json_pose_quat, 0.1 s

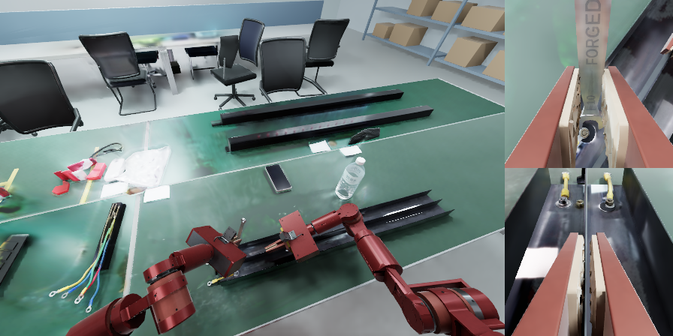R 465 -67 45, -27 88 -40, 96 29 0, 2. L 460 44 109, 54 -41 -74, -61 -80 0, 9. Base. Camera 177 -3 716, 70 0 -71, 1 -100 1
{"right": {"position": [0.465, -0.067, 0.045], "rotation": [0.439, -0.498, -0.673, -0.325], "gripper": 0.002}, "left": {"position": [0.460, 0.044, 0.109], "rotation": [0.116, 0.883, -0.298, 0.344], "gripper": 0.009}, "base": [0.000, 0.000, 0.000]}

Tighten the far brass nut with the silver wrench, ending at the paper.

{"right": {"rotation": [0.439, -0.499, -0.673, -0.325], "gripper": 0.000}, "left": {"position": [0.459, 0.044, 0.091], "rotation": [0.111, 0.886, -0.286, 0.348], "gripper": 0.000}}
